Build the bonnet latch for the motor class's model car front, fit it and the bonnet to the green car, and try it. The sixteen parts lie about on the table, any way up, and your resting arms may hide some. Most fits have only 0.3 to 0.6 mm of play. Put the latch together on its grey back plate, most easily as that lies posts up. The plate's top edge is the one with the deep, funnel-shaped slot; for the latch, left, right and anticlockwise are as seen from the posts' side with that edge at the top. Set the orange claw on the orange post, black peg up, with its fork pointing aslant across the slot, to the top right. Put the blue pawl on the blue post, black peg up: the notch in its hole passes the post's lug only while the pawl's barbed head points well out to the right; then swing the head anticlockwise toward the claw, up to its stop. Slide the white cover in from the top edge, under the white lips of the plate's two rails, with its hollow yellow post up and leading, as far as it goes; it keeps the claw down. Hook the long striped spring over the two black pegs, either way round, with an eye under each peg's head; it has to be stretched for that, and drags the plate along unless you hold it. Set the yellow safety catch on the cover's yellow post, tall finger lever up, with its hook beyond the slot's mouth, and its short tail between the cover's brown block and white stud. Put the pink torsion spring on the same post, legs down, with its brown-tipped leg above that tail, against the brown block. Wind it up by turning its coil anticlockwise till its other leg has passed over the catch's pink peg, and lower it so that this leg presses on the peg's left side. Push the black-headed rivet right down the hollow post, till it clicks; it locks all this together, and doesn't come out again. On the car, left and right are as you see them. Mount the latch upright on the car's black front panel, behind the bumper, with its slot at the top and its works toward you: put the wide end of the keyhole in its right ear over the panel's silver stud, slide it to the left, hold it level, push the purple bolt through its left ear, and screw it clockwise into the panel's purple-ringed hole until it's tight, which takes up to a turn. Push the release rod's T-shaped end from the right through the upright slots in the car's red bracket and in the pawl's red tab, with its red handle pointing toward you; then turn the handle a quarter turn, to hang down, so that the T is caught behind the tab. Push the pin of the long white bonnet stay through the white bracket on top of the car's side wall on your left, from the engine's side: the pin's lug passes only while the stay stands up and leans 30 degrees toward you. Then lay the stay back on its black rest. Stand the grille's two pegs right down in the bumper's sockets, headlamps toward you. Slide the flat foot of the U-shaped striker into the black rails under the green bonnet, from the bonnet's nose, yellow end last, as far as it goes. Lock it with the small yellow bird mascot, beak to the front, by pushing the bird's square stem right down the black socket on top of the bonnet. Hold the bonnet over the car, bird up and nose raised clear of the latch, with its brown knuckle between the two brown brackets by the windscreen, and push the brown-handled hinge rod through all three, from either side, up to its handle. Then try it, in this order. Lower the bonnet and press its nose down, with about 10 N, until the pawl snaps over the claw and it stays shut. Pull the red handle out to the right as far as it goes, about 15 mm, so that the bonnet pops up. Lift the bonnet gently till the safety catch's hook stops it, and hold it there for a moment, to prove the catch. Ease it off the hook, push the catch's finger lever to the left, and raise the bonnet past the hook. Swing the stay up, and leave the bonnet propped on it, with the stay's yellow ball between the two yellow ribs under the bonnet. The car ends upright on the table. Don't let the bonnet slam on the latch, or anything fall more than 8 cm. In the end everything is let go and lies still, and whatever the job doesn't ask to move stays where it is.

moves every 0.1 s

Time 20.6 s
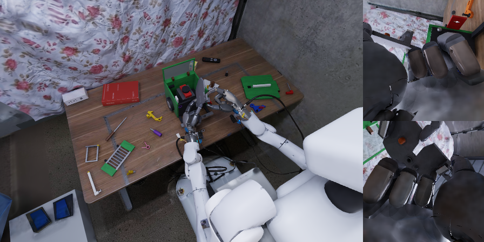C559 R529669379401514493513543411036e650690302 L523690389567451556482562577063e525690240

R498501501
R499501501501500500464
R499501501501500500464
R500501500500500500485
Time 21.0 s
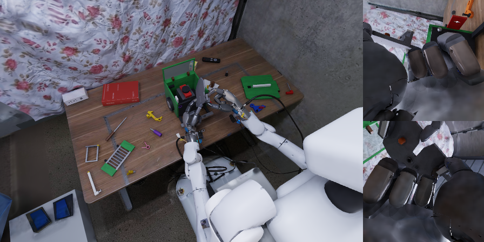C559 R529669379401514493512543411017e650690303 L523690389567451556482562577063e525690240

R500501500500500500485
R500501500500500500485
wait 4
L501500499500500499522
L501500499500500499522
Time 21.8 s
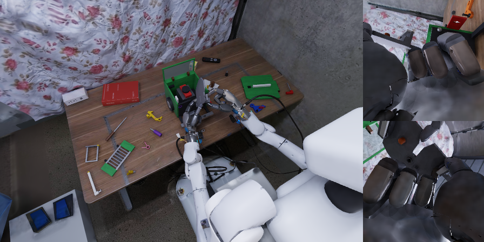C559 R529670379401514493512543411017e650690303 L523690389567451555482562577070e525690240

L500500500500500500518
hold
hold
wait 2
L495504496
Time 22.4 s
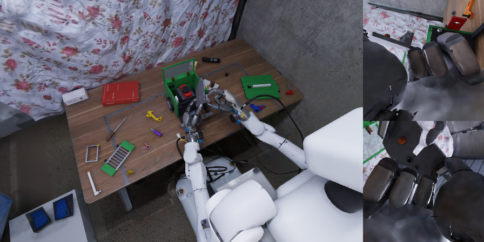C559 R529670379401514493512543411017e650690303 L523690389567451555482562577080e525690240

L491506493
L489508491
L492507494
L494508495
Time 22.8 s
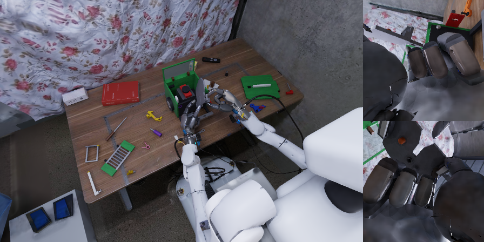C559 R529670379401514493512543411017e650690303 L521691386567450555482561577080e524689239

L494507495
L493508495
L493507495
L493507495
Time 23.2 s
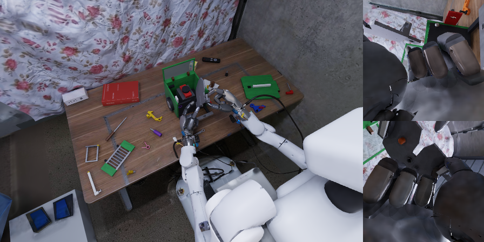C559 R529670379401514493512543411017e650690303 L519693385567450555482561577080e523689238

L494507495
L496506496
L497505498
L498504499
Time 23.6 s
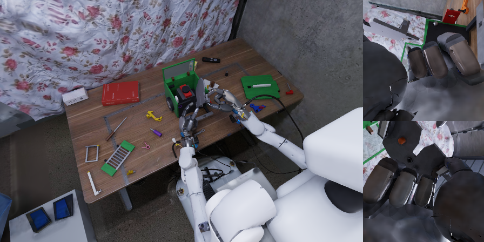C559 R529670379401514493512543411017e650690303 L518693384567450555482561577080e523689237

L498503499
L498502499
L498502499
L499502499
L499502499
L499502499
L499502499
L499502499
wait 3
R497503496505496496490 L485498497
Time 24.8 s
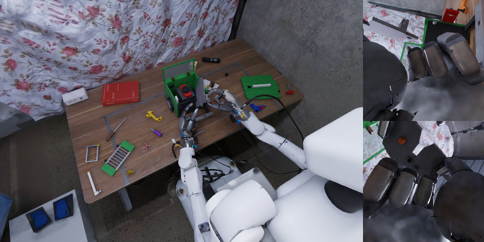C559 R529670379401515492514544411017e650690304 L516694383567450555482562577080e523689237

R494506493510493492490 L471495494
R496504497508495493490 L474495495
R497505498508495494490 L475491499
R495508495509493493490 L471487502
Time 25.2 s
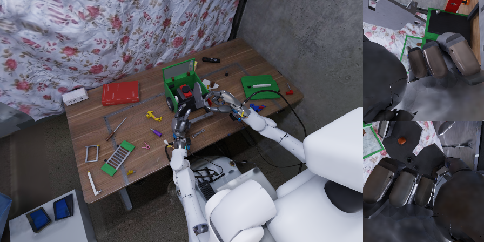C559 R527673375405526486527553419017e652689311 L506692382567451556482562576080e518688236

R495509497509494493490 L469485503
R495509497509494493490 L469484503
R495511495509493492490 L468484503
R495510496509493493490 L469485503
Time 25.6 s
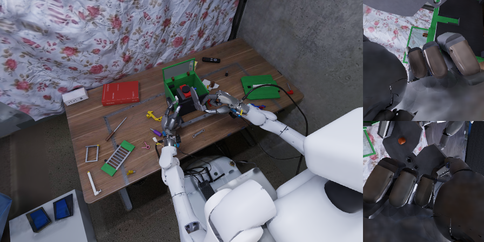C559 R525677373410539481540559430017e654688319 L494687383567451556482562576080e511687238

R495510496509493493490 L469485503
R494511496510493493490 L466486503
R495510496509494494490 L468487503
R495510496508494493490 L468486503
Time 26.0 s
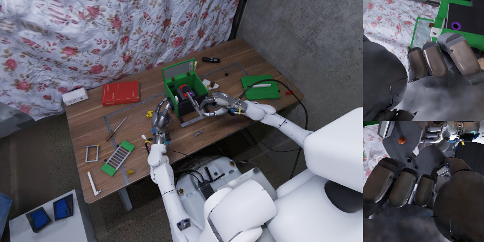C559 R523682371416550478552562442017e654686327 L481682384567451556482562577080e505686240

R494512495509493492490 L467486503
R494511496509494493490 L468486502e479493506
R493513495510493492490 L482491502e487495502
R493516493512491490490 L495497501
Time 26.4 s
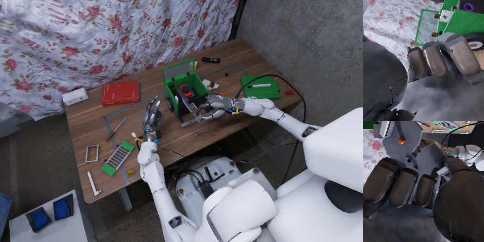C559 R520688367426563478565562457017e652684335 L472678384567451556482562577080e499684242

R492517493514490490490
R491517494514489490490
R491518493513489490490
R491517493513490490490
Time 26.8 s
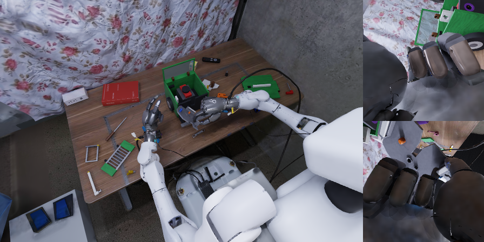C559 R518695364438576480578558477017e649681344 L472678384567451556482561577080e499684242

R491518492513490490490
R491518492514490490490
R490519493514490489490
R489518492513490490490
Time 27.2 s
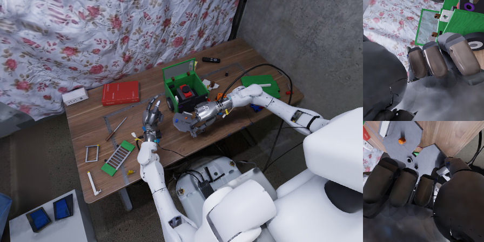C559 R515706360455589490589545502017e641677353 L472678384567451556482561577080e499684242

R489519491513490490490
R490520490513490490490
R490520490513489490490
R490520491513489490490
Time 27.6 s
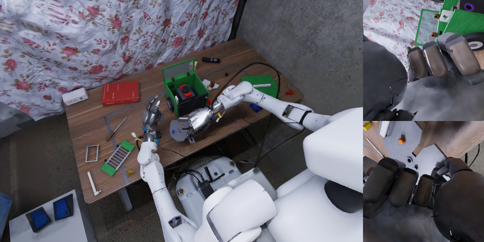C559 R512715356471596502593528522017e631674359 L472678384567451556482562577080e499684242

R489521491513490490490
R489523490513490490490e471486515
R490525489512490490490e470486514
R491524493512491490490
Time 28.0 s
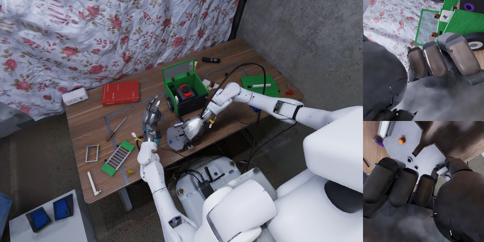C559 R509726352484597516592509539017e621670364 L472678384567451556482561577080e499684242

R493517494508494493490
R495514496504496497490
R498514499503498498490
R499513499
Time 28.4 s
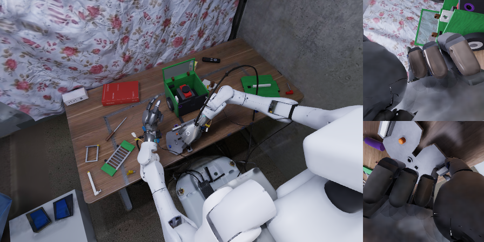C559 R507732351488597522590501544017e615669364 L472678384567451556482561577080e499684242

R498510498501499499490e497495504
R498508499e497494505
R499508501
R499507502501500499490
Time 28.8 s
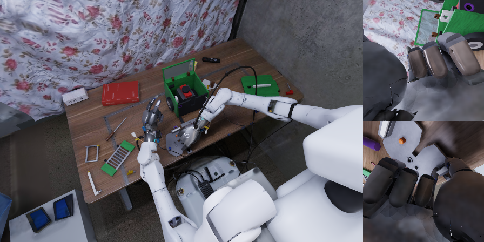C559 R507736350489597523589500545017e614668365 L472678384567451555482561577080e499684242

R499506501
R498506500
R498505500
R499503500
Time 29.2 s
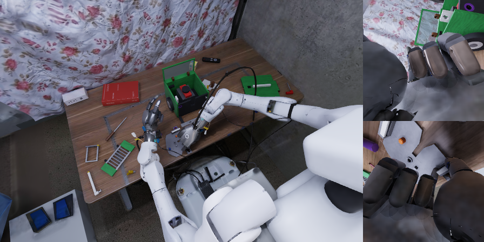C559 R507737350489597523589500546017e613668365 L472678384567451555482561577080e499684242

R500503501
R500503501
R500503501
R500503501
R500503501
R501502501
R501502501
R501502501
R501502501
R501502501
R501502501
R501502501
R501502501500500500521
R501502501500500500521
R502502501500501499514
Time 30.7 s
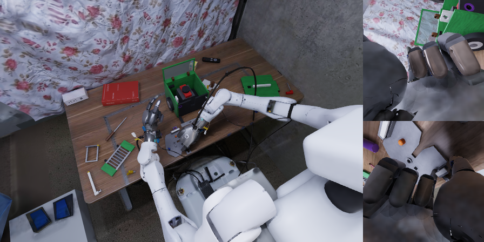C559 R506737351488597523589500545031e613668365 L472678384567451555482561577080e499684242

hold
hold
hold
hold
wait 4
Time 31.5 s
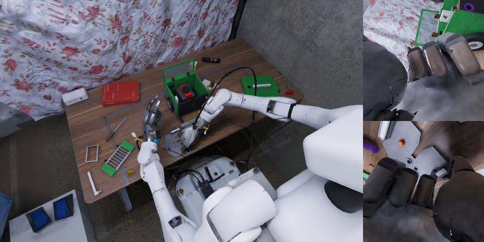C559 R506737351489597523589499545033e614668365 L472678384567451555482561577080e499684242

R504487498
R507474496
R513474507499504503500
R520482519498507504500
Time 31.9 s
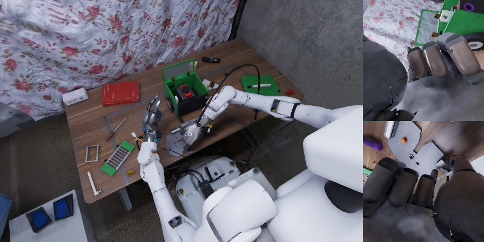C559 R510731350489597522590500543033e618668365 L472678384567451555482561577080e499684242

R527490525497509503500
R515492514498505503500
R514493515498507504500
R518492520496510505500
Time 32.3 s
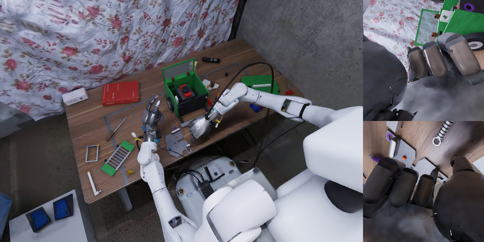C559 R519729357489597520594504534033e630669365 L472678384567451555482561577080e499684242

R524493526496512504500
R523493526495513504500
R522493526495514505500
R519495524496512504500
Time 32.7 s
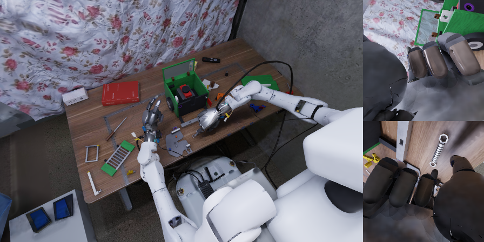C559 R531728369487598516599510514033e647668362 L472678384567451555482561577080e499684242

R519495523496512504500e529493494
R520494525495513505500
R517496522496511504500
R517496522496512504500
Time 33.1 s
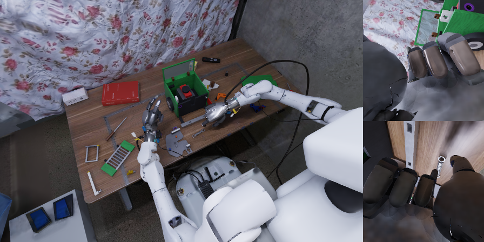C559 R539727378485598512599515496033e658665359 L472678384567451555482561577080e499684242

R519494525495514505500
R516496521497511504500
R515497521497512504500
R517495524495515505500
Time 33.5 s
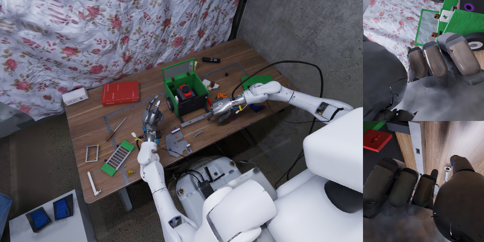C559 R545726385482598510596519481033e665664355 L472678384567451555482561577080e499684242

R514497520496511504500
R515498520496511504505
R517496526495515505505
R514498521497511503500
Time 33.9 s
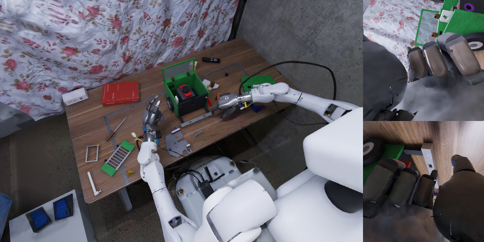C559 R553726395479597506589522460037e672661350 L472678384567451555482561577080e499684242

R513498519497511504500
R515496524495515506500
R520499530494518505500
R519500529494518505500
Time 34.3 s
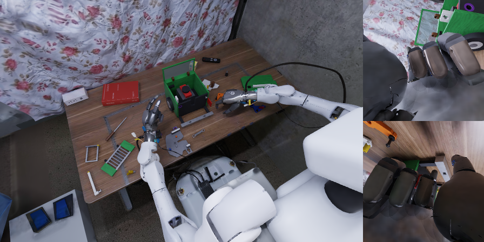C559 R559726405474596504577524441037e676660346 L472678384567451555482561577080e499684242

R518499529494518505500
R517499529495518506500
R516499528495518506500
R515500526494518506500
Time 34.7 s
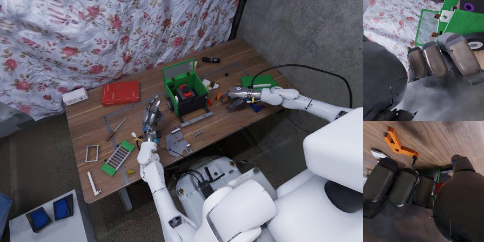C559 R567727415468595503558522422037e679662341 L472678384567451555482561577080e499684242

R513499527494518506500
R512499527494519506500
R511499526494519506500
R510499524495518506500
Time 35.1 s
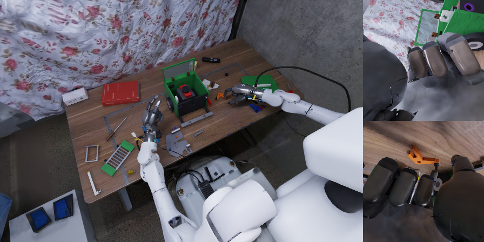C559 R572728424463593503537518409037e679665336 L472678384567451555482561577080e499684242

R508499524495517506500
R507499524494518506500
R505499524494518506500
R503498523495518506500
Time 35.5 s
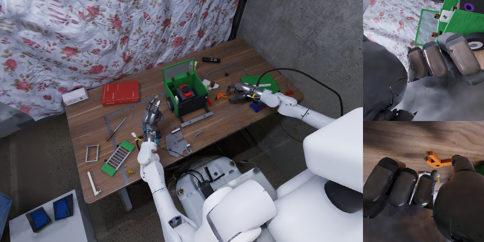C559 R576730434458590505509510401037e675671332 L472678384567451555482561577080e499684242

R500496515498511504500
R497496513498510505500
R498497516497512505500
R497498514497511504500e488508502
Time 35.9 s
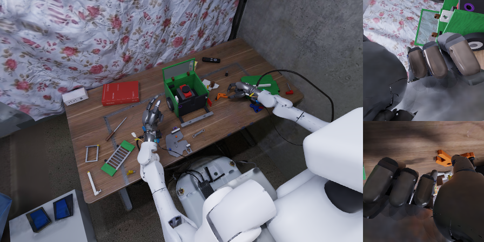C559 R577732439455589508493505400037e670676330 L472678384567451555482561577080e499684242

R493497510498508504500
R490498507499507503500
R489498505499506503500
R490497505499505503500
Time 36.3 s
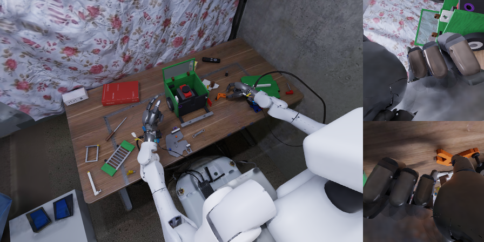C559 R575733440453588509483501401037e666679330 L472678384567451555482561577080e499684242

R491497506499506503500
R491498506499506502500
R492497504500504502500
R495495504
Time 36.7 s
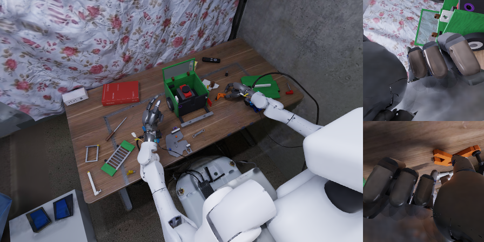C559 R573734441452587510478499403037e663681330 L472678384567451555482561577080e499684242

R498495504
R498495504
R498495504
R499495504
R499495504
R499495504
R499495504
R499495504
R499495504
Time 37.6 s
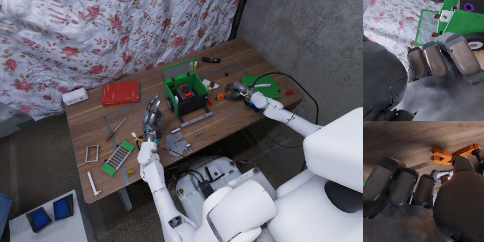C559 R572734441452587510477499403037e662681330 L472678384567451555482561577080e499684242

R499496503
R500498502
hold
hold
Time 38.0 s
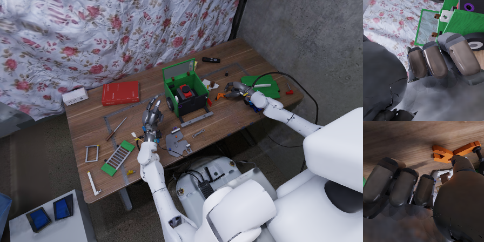C559 R572733442451587511477499403037e662681330 L472678384567451555482561577080e499684242

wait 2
R497505501
R495509501500499501500
R494510500
R495509501
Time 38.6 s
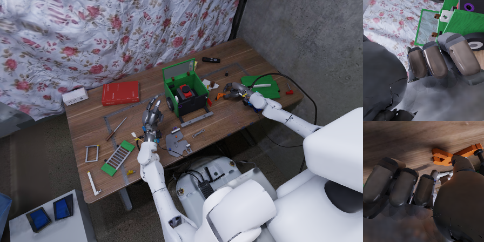C559 R571736443450586511477499403037e661682331 L472678384567451555482561577080e499684242

R495507501500499500500
R495507501
R496507500
R496507500
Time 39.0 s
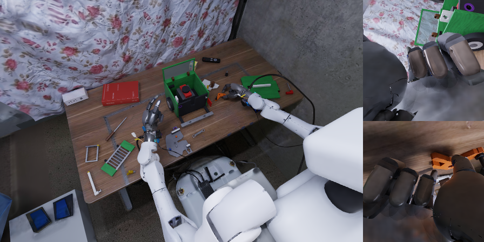C559 R569738443450586511478499402037e659682331 L472678384567451555482561577080e499684242

R497505500
R498502500
hold
R499501499500499500461
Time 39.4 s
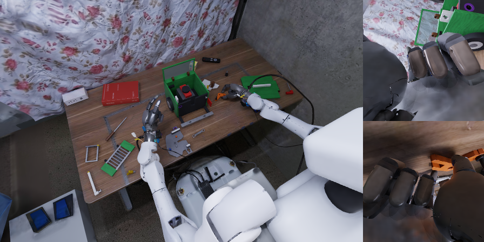C559 R569739443450586511478499402030e658683332 L472678384567451555482561577080e499684242

R499501499500499500461
R500501499500500499478
R500501499500500499478
R500501499500500500478
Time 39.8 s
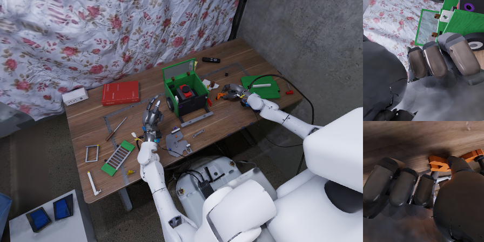C559 R569739443450586511478500402024e658683332 L472678384567451555482561577080e499684242

hold
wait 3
R500487498
R499473497
R494463482500498500490
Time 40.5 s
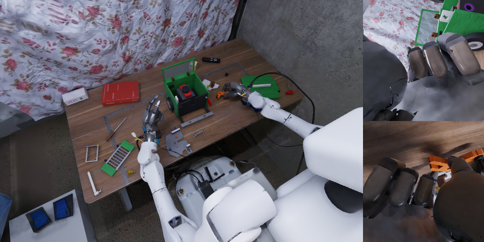C559 R568733442450586510479499402024e660682331 L472678384567451555482561577080e499684242

R490461467501497500490
R489471461501497500490
R490480463500497500490
R491485465499497500490
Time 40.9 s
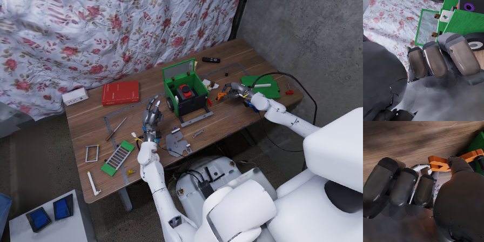C559 R564721428450586509482500402024e665681326 L472678384567451555482561577080e499684242

R493491477
R493497476500498499490
R492500469500497499490
R488501461500496500490
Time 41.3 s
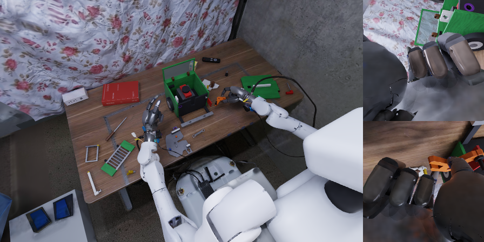C559 R561719418450586508485500401024e667681322 L472678384567451555482561577080e499684242

R493502475
R493508476
R493512472500498500490
R489517463499497500490
